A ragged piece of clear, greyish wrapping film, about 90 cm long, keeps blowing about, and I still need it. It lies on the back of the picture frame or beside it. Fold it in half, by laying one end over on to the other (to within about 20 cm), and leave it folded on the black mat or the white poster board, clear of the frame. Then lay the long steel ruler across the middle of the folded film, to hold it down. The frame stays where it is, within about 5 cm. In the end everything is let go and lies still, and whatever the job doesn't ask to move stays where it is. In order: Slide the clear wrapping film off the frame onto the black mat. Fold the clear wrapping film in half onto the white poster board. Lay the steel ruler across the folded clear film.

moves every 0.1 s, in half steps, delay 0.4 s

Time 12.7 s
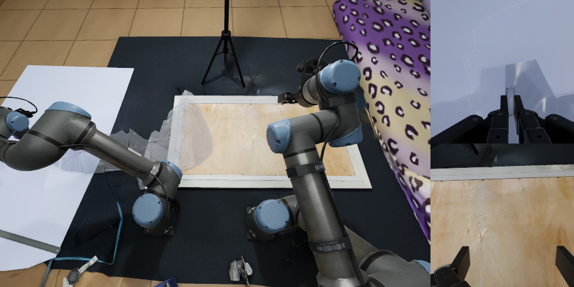C562 R569660372503588547600500495088 L259753381500600500600500503008

L500500500500500500540
L500500500500500500540
L500500500500500500540
L500500500500500500539
L500500500500500500528
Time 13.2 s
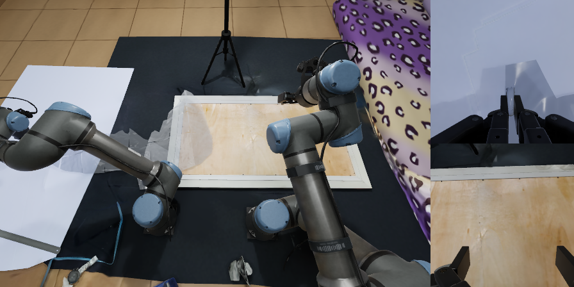C562 R569660372503588547600500495088 L258754381500600500600500503008

L500500500500500500516
hold
hold
hold
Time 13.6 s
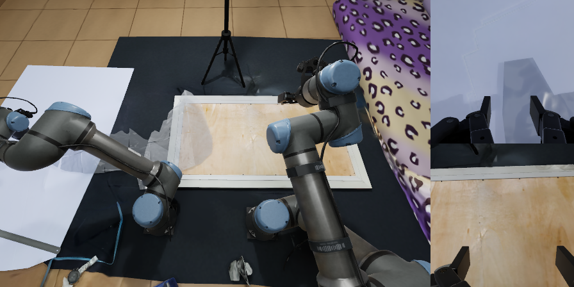C562 R569660372503588547600500495088 L258754381500600500600500503043

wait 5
L500488500
L500476500
L500466500
L498460501
L498460501
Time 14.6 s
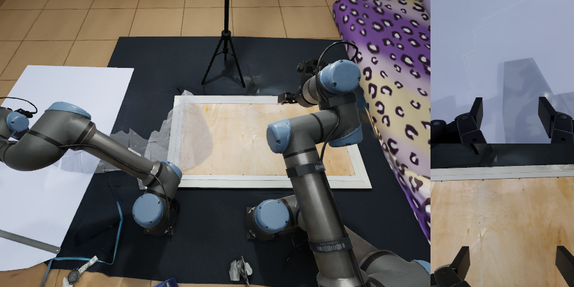C562 R569660372503588547600500495088 L258754381500600500600500503060

L498462501
L498460501
L500460500
L500460500
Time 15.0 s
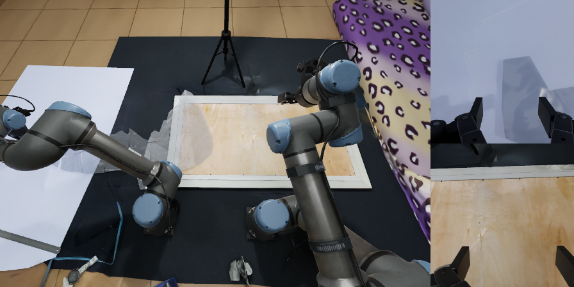C562 R569660372503588547600500495088 L259749381500600500600500503060

L500460500
L498460501
L498462501
L498474501
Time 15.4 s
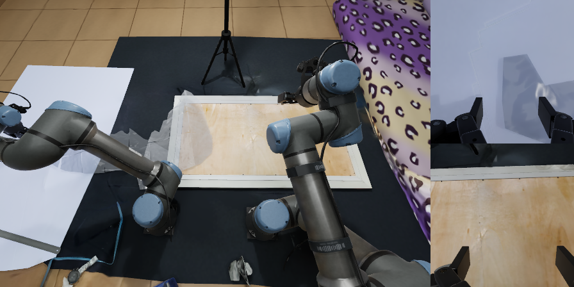C562 R569660372503588547600500495088 L259743381500600500600500503060

L500484500
L500492500
L500492500
L500494500
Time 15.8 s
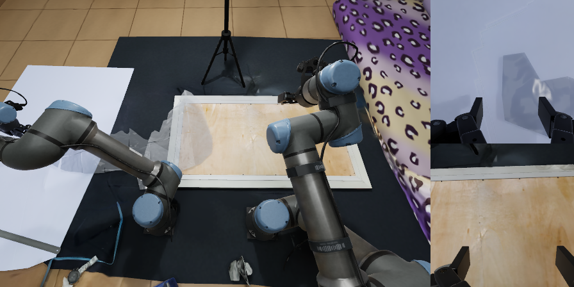C562 R569660372503588547600500495088 L258738381500600500600500503060

L500494500
L500496500
hold
hold
